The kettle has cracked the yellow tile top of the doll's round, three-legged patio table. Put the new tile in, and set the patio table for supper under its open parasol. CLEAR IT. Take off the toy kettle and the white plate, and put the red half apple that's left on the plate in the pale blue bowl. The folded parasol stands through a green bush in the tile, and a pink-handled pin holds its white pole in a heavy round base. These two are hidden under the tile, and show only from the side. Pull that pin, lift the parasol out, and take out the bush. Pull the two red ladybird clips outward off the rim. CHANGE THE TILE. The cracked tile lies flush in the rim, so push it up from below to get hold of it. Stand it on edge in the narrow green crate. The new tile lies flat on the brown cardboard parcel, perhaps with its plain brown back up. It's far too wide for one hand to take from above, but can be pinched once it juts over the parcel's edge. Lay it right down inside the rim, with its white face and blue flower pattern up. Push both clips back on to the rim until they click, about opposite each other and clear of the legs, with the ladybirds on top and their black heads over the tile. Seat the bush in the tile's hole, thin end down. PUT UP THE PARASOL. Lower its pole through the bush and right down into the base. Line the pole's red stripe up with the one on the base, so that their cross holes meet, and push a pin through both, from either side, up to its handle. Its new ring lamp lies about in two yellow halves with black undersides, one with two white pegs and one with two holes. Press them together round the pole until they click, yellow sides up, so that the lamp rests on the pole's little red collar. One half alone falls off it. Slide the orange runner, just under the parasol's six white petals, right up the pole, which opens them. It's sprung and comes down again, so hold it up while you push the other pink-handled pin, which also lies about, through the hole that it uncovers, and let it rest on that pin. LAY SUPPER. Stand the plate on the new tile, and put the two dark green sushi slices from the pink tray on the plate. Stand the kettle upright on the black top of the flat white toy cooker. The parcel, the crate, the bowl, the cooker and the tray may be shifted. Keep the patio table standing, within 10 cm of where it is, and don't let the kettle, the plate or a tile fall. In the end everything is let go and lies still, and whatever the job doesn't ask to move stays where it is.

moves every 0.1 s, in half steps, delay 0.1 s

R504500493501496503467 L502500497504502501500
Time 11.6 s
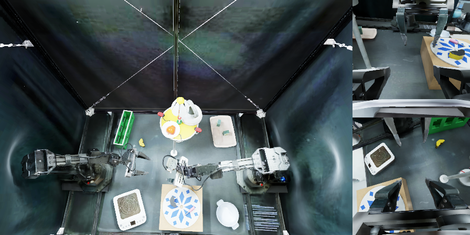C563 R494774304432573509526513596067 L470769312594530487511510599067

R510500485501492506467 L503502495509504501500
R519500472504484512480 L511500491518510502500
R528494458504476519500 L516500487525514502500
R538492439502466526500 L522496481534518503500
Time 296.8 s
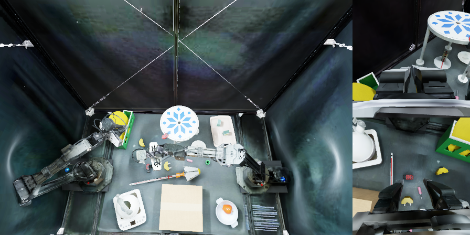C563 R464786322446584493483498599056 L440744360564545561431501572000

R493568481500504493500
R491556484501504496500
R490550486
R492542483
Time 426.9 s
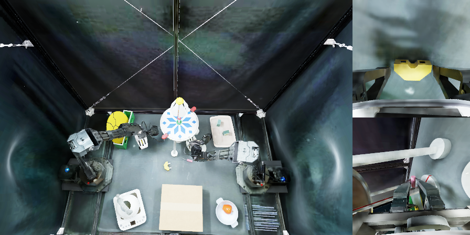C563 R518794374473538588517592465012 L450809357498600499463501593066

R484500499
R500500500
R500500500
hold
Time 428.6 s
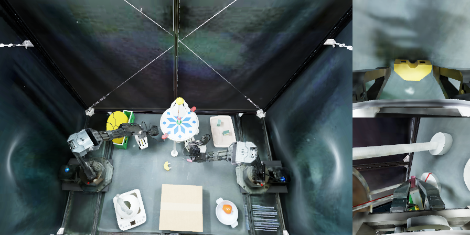C563 R516794373474538589516592466012 L450809357498600499463501593066

R487504494
R500500500500500500490
R500500500
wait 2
R498498499500500500519 L500500500500500500460
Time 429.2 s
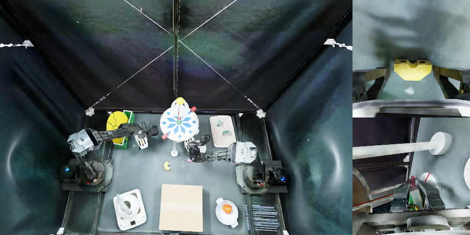C563 R516794373474538589516593466012 L450809357498600499463501593066

R498500499500500500519 L499500497498500499460
R497502501500500500515 L499502497498500499460
R497506501 L500500500500500500460
R498504499 L497502501500500500460
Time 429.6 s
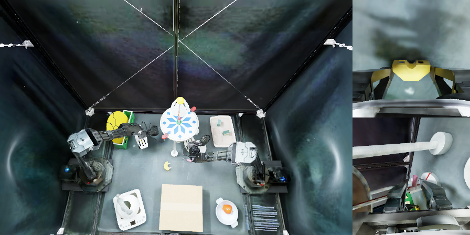C563 R516794373474537589516593466030 L450809357499600498463501593053

R499506502 L500500500
R501500498 L502492501
R504496493 L503486502501500498490
R507492483 L508472498502504497490
R510488473 L515460496503510495490
R514480461 L525456488503522495490
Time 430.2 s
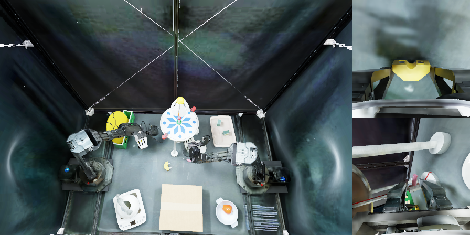C563 R516793372474537589516593466030 L449808357498600498464501593053

R518480454 L529460478503530495490
R518480452499496497500 L534468467502538497490
R519482453501494496500 L536474464502542497490
R514484454506486492500 L537480462502546497490
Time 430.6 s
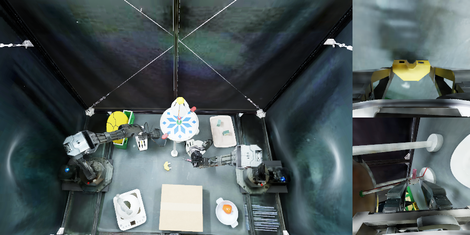C563 R518789364473537589516593467030 L452803353498600498481501598053

R509482458509480489500 L537480462502548497490
R502486461514472486500 L537480462502548497490
R499488461516466484500 L539478463502546497490
R501490462519462482500 L539478463503546495490
